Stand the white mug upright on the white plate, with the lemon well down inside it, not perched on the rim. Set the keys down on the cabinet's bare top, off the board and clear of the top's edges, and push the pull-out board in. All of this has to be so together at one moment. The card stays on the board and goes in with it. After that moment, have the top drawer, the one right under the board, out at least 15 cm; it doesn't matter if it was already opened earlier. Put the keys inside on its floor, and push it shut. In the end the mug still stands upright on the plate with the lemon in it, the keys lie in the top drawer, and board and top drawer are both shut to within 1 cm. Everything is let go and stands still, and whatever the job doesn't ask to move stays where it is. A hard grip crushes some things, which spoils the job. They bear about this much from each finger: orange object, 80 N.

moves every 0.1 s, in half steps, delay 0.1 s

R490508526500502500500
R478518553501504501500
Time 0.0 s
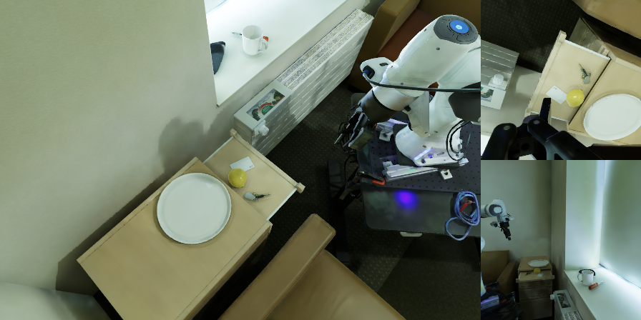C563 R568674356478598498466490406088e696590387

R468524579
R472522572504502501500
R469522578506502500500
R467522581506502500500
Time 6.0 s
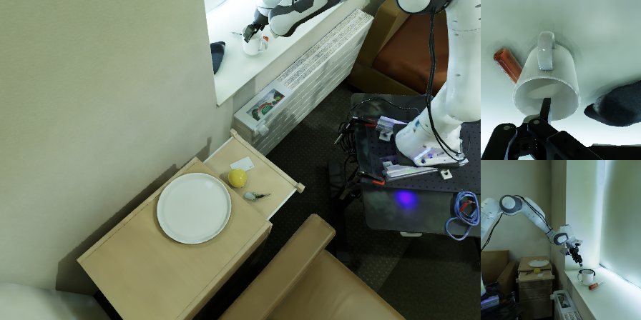C563 R510723507474594523434500425088e608609428

R482506532
R484504529
R487504529
R487504529
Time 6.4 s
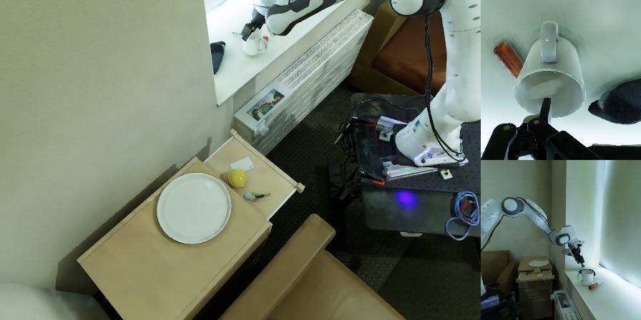C563 R508724510474594523434500425088e607612430

R490502523
R491502519
R492500512
R493500510
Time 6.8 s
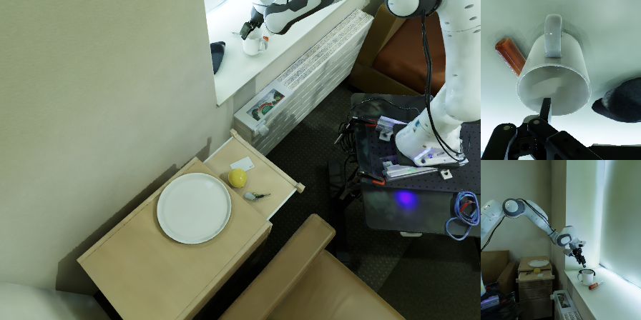C563 R507724512474594524434500425088e606613431

R495498509
R496498507
R496498507
R497500506
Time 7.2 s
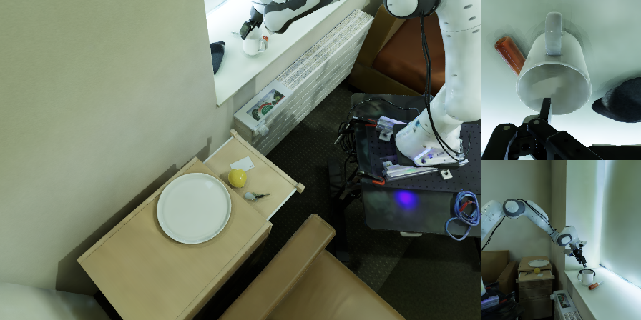C563 R507724513474594522434500425088e606614431

hold
hold
hold
hold
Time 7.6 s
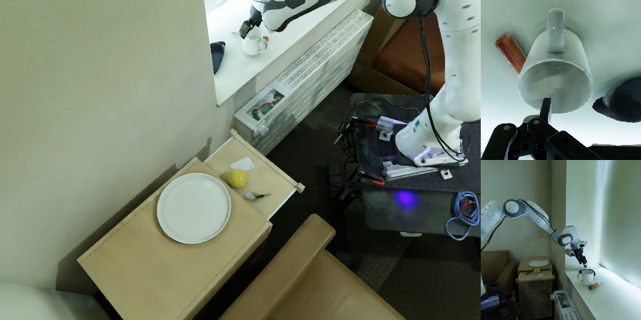C563 R507724514475594522435500424088e605614432

hold
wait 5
R493526505500502500460
R484554512500502500460
R477580519500502500460
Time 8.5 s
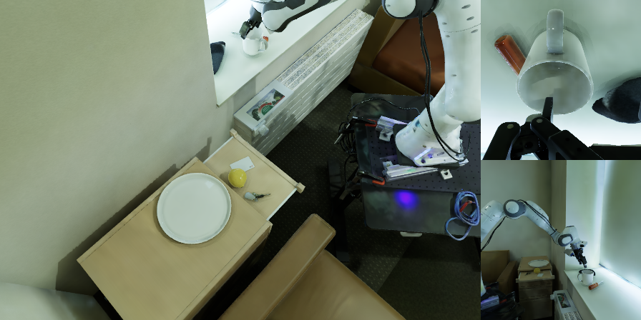C563 R507726513475594522435500424074e604616433

R475570521501502501460
R475560521502502504468
R475544521503502506478
R479524516503502506488
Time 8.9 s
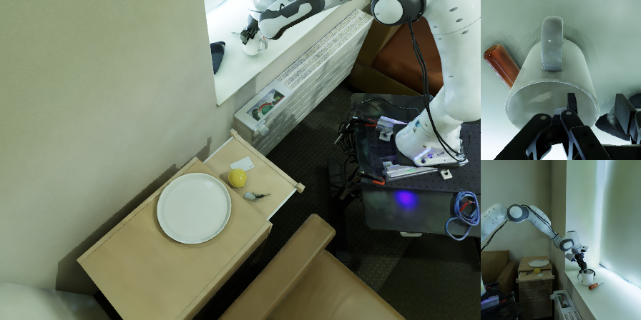C563 R505736515476595521435500424033e601622435

R484512515
R486504512502502504468
R489500509502502504468
R490500508503502503472
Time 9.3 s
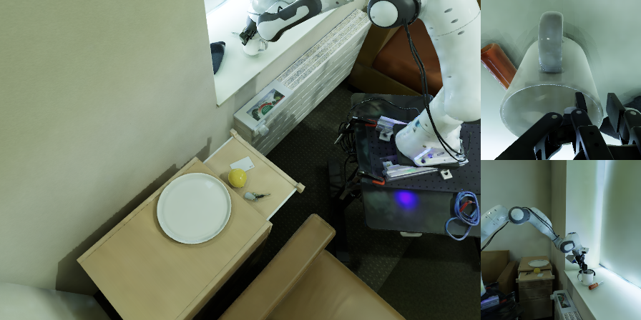C563 R504738516475595521434500425017e600624436

R493502505503500503482
R494504503501500501492
R494504503501500501492
R494504503501500501492
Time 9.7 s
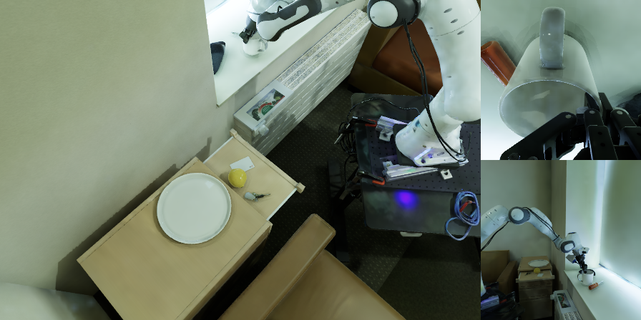C563 R503737516475594521434500425008e600624436

R494504503
R497504503
R499504501
R501504501
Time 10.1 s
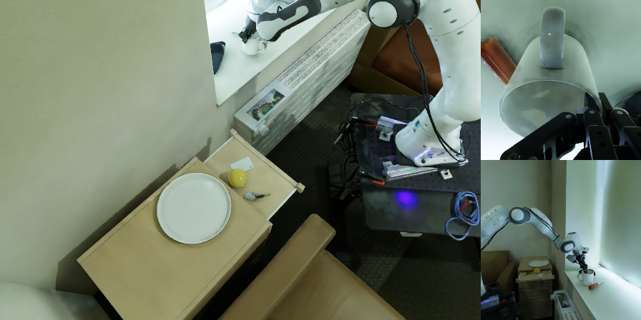C563 R503737517474594522434500425008e600624436

R502458489500498500492
R503412479500494500492
R503408449500488500492
R511408420501482499492
R524424397498476496492
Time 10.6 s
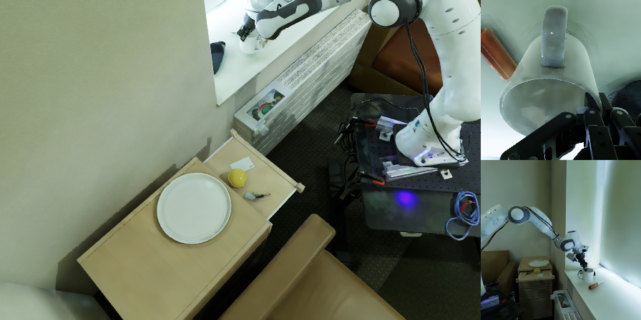C563 R499731514471593521436498423007e601622435

R534442409500480494492
R538454408503480494492
R541460405504478496492
R541464393504476496492
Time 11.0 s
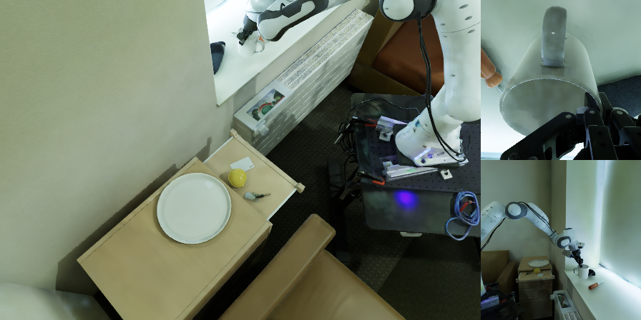C563 R499729502470594518443497418007e604615431

R538464408504480496492
R540462406504480496492
R540462403505478494492
R541462396505476494492
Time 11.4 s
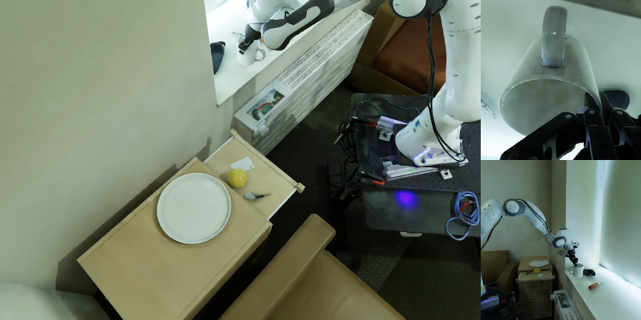C563 R499729489468594515451497413007e606611428

R539462413504480496492
R538462411504480496492
R540462409504478496492
R541464399506476497492
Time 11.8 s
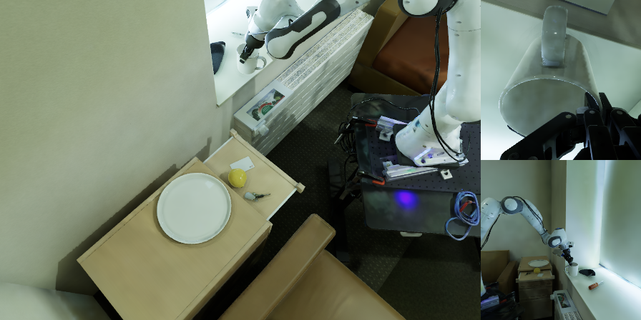C563 R500729477468594512458497409007e607607424

R539464416506480497492
R539464413506480497492
R538464411506478497492
R535466402506476497492
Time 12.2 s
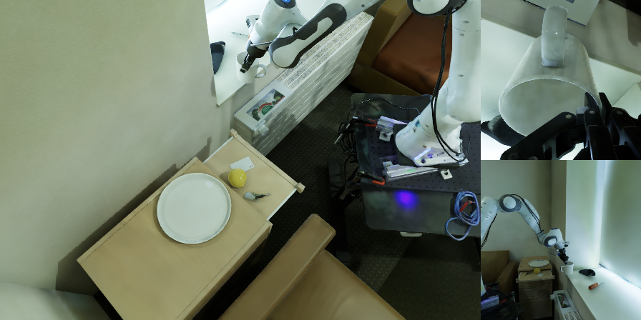C563 R500729464466594509466497406007e609604421

R536466419506480497492
R533466416506480497492
R532466415508480497492
R528468407508478497492
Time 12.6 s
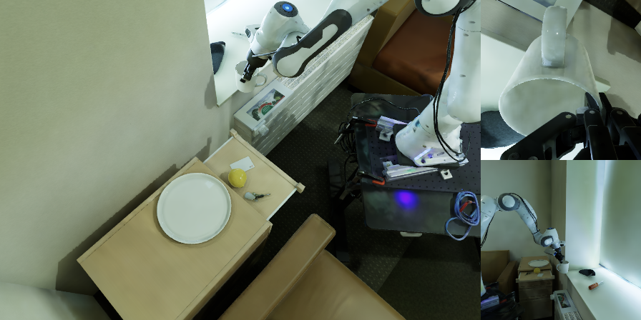C563 R500729452466594506474497403007e609602418

R529468421506480497492
R528468420506482497492
R525470420506480497492
R522470411507478498492
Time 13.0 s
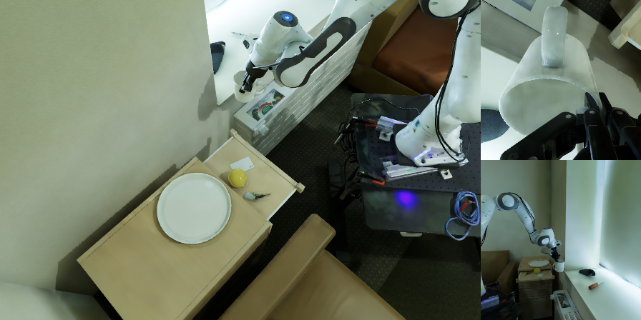C563 R499729439466594503483497402007e609601414

R524470427507482498492
R521472424507480498492
R518472424507480498492
R515472416506478500492
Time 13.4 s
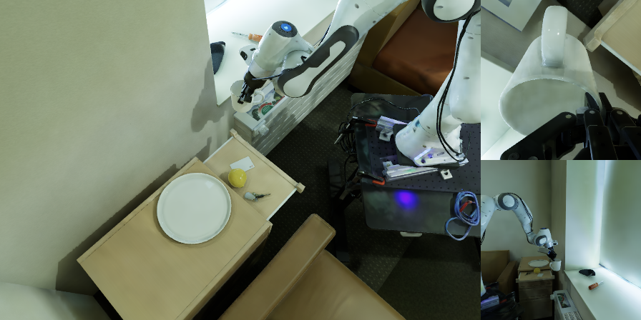C563 R497729426466594500491497400007e609600411

R517472431506482500492
R514474429506482500492
R510478427507480498492
R505480418507478498492
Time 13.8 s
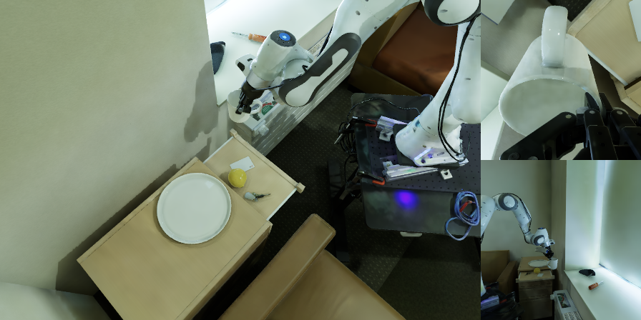C563 R495729415465594497499497400007e608600408

R505480432507482498492
R500482432507482498492
R493486431507482498492
R485488421506480500492
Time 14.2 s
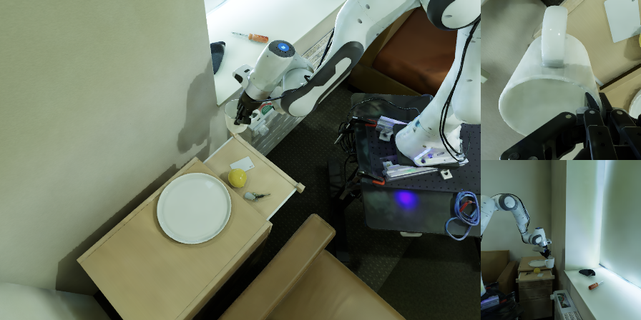C563 R493729403465594495508498400007e607601405

R487488437504484498492
R483490433504484498492
R480492433506484497492
R474492425506482497492
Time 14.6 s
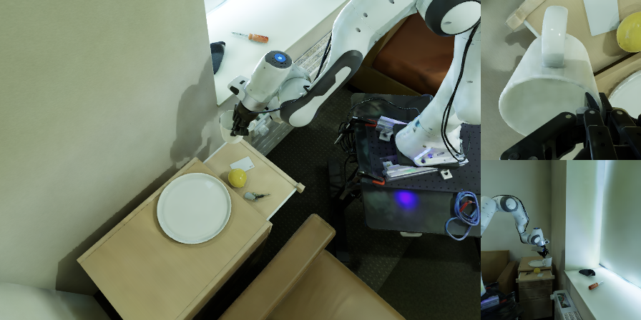C563 R490730391465593492516498401007e604602403

R480492439506484497492
R477492436506484497492
R474492433507484495492
R471492425507482495492
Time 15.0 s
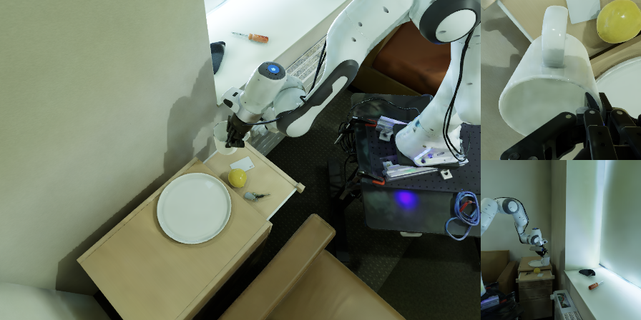C563 R485731380465593489524497403007e600606400

R476490437506484497492
R473492435506484497492
R472494433506482497492
R467494426508480497492
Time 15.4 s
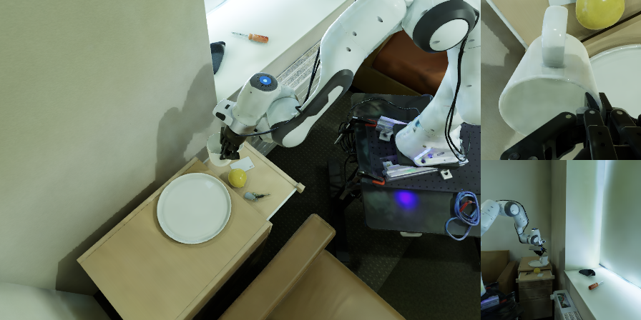C563 R481732369466593486530497405007e597609397

R473492440508482497492
R472492436508482497492
R470492432507480498492
R464492424507478498492
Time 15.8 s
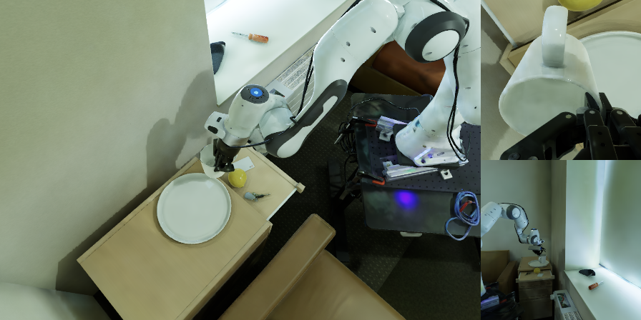C563 R476733358468593484537497407007e593614394

R470492438507480498492
R469492433508480500492
R466494431510478498492
R463494422510476498492
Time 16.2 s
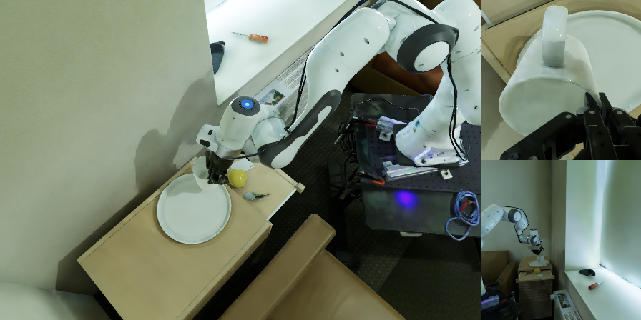C563 R471734348469593482543497410007e589620391

R469490433508480500492
R466496431508480500492
R466502431508480500492
R464504429508478500492
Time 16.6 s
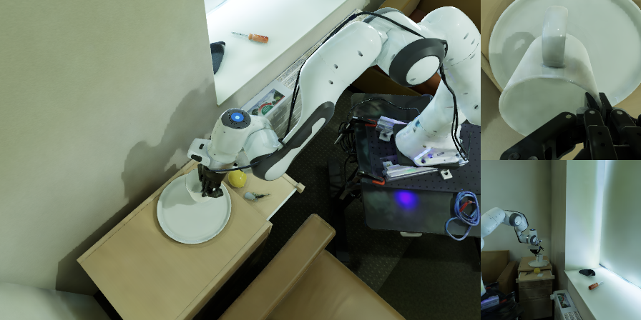C563 R467735337471593480550497413007e586627387

R468502438508480500492
R475512456508484500492
R483516474507488501492
R491518486507490501492
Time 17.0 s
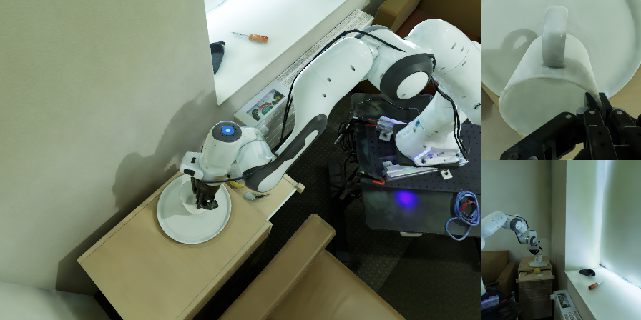C563 R463739330472593478554496416007e583634384

R494516492508490500492
R495508490509490502492
R497500489509492502492
R498496487509492502492
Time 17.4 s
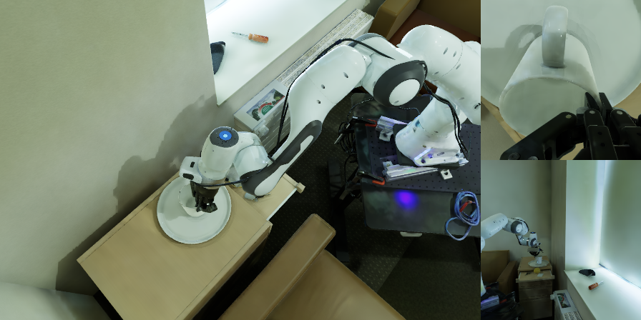C563 R462744330473594478555496416007e582638383

R498498487509492502492
R499504489509492502492
R501504490509492502492
R504504490507492501492
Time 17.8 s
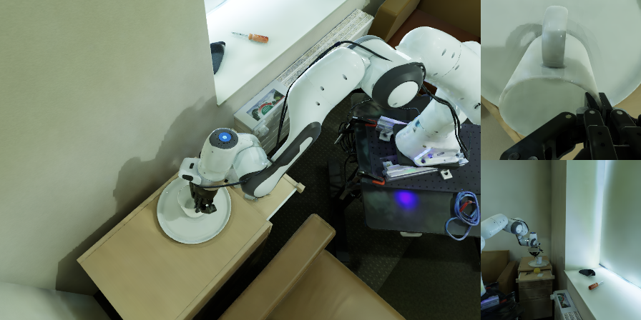C563 R462745329472593478555496417007e581639383

R505504491508492500492
R505504491508492500492
R505504491508492500492
R507504493508492500492
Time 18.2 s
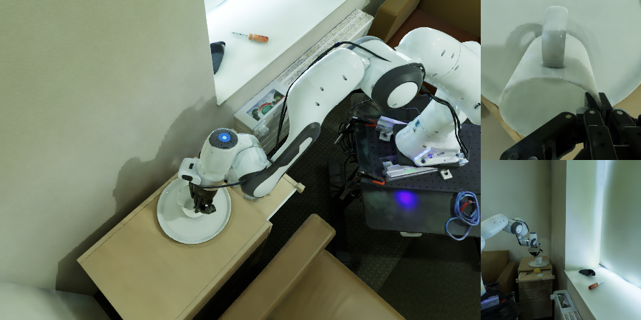C563 R461745329472593478555497416007e581640382

R507504493508492500492
R508504494508494500492
R507502495506496500492
R506500497
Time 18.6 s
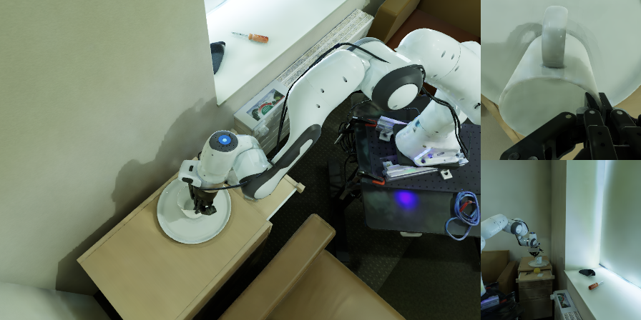C563 R461745328472594479557499418007e581640382

R506500500
R504498501
R504498501
R504498501
R504498501
R504498501
R504498501
R504498501
R504498501
R504496501501500499528
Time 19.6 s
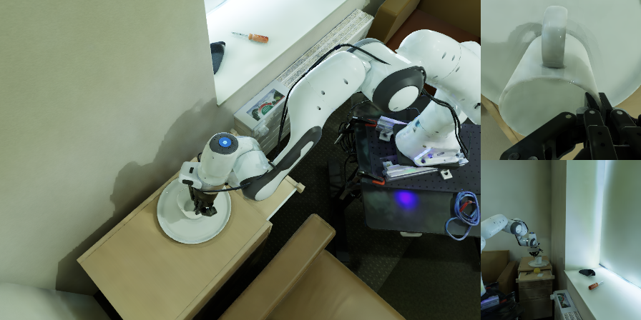C563 R462745328472594480558500418007e581640381

R504494501501500499528
R516452512501500499527
R524404522500500500517
R542404546501500499519
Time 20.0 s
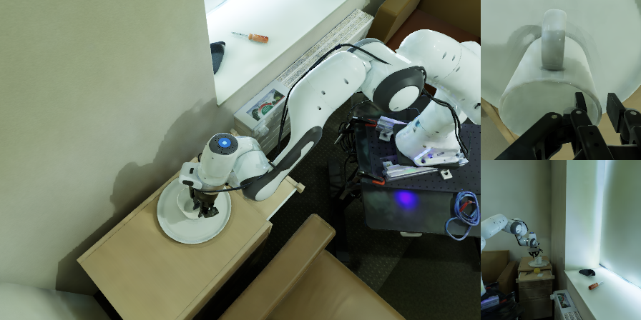C563 R462743328472594481558500419036e582637382

R562418568503500494511
R576446577502502491509
R584480580502500491512
R584500577501498490512
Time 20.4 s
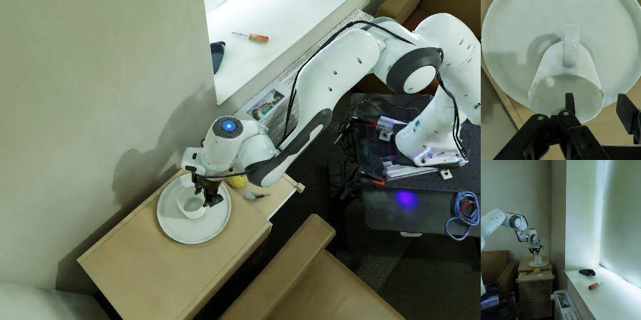C563 R468734338475596484557501418050e586626386

R584510574501498493509
R560502550
R556506548499498499511
R555510550499498499511
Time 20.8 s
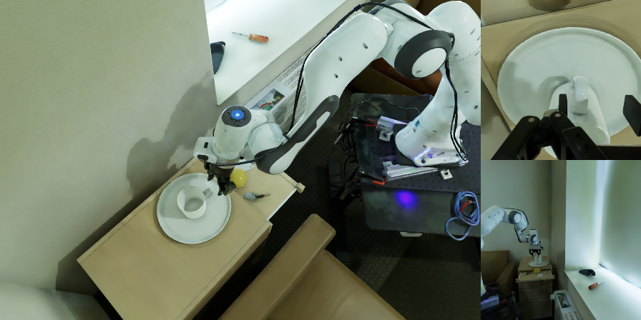C563 R478738348480597487557501418059e589620390

R558518558499498499510
R545510546
R543514548499498501508
R545520549499498501509
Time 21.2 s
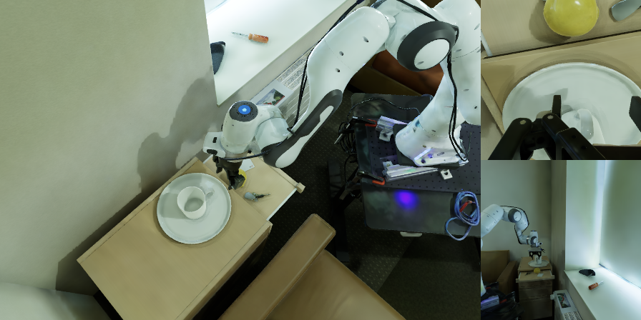C563 R485743356484598488558500418072e591617394

R548524552500496500506
R537516545
R532514542500498503509
R526508537499498504509
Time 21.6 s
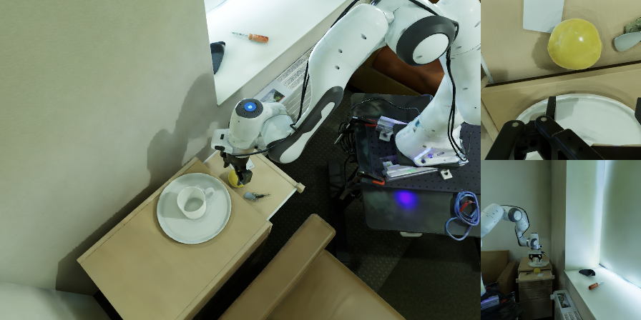C563 R492749362487599489558498419081e591617396

R523506534500498506506
R518502530
R515500528500498506500
R512496522
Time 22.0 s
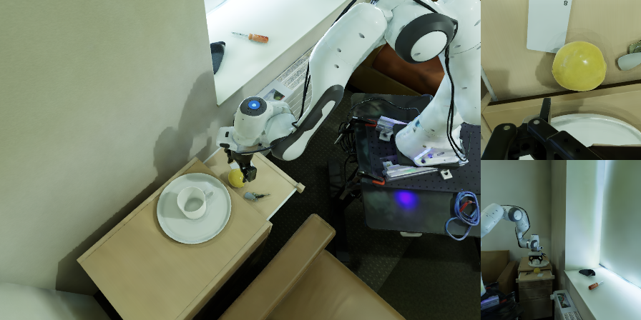C563 R495752367488599489558498418088e591616398

R508494521
R507492520500498506500
R507492520500498506500
R505494518500498506500
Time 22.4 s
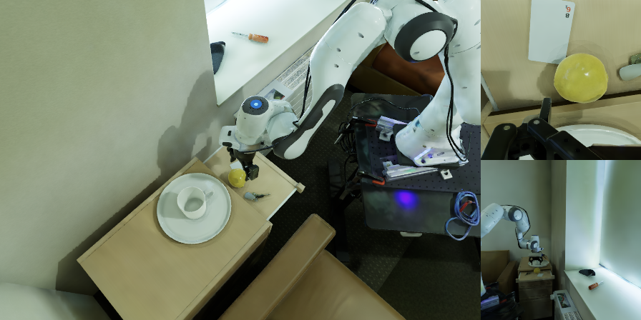C563 R497754369489599490558498418088e592616398

R502490515500496506500
R499488510499496507500
R498486509499498507500
R496484507499498507500
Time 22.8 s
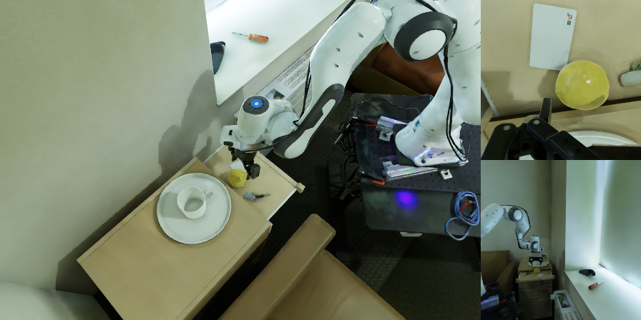C563 R498755370490599490558498419088e592616399

R495484506499498507500
R495484506499498507500
R497486506499498507500
R500490503
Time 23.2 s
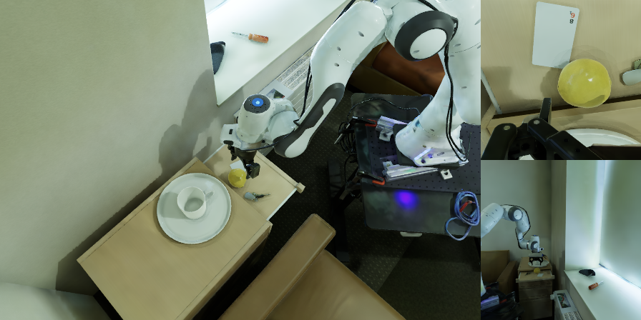C563 R497753371487599490558499419088e592615399

R501494499
hold
R498500496
hold
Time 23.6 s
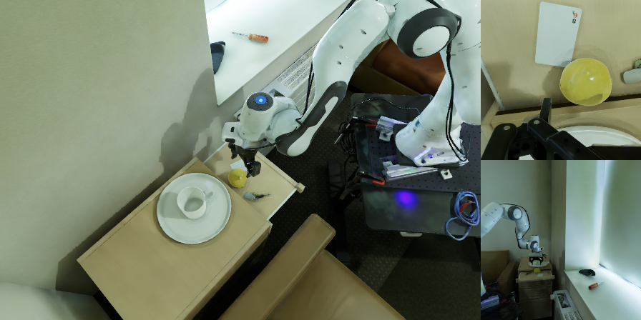C563 R498752371486598490559500419088e593615399

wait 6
R493532496
R487562494
R484568494
R474588493
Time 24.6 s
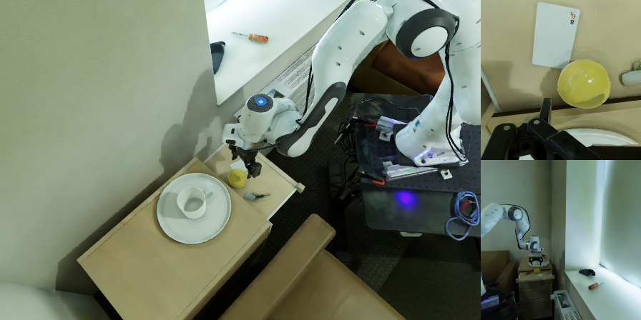C563 R498756370487598489559499420088e591617400

R466598493
R464584495
R466570493
R470552494
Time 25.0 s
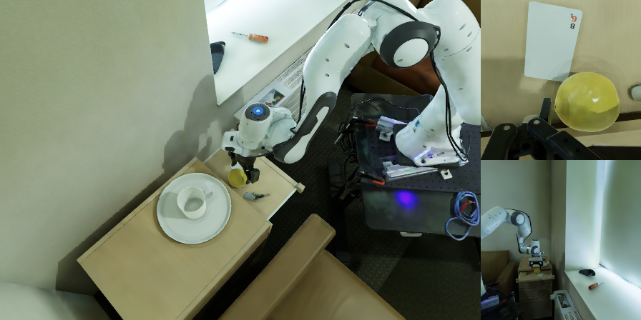C563 R497767369487598488559498420088e587624400

R473538497
R477528498
R479522500
R482516499
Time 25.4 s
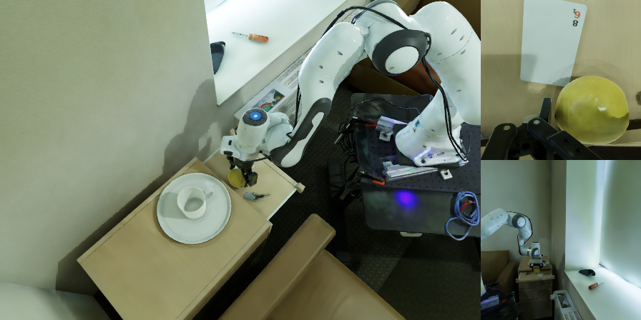C563 R496771369487598487559497420088e585628400

R483514501
R485512502
R485512502
R486514503
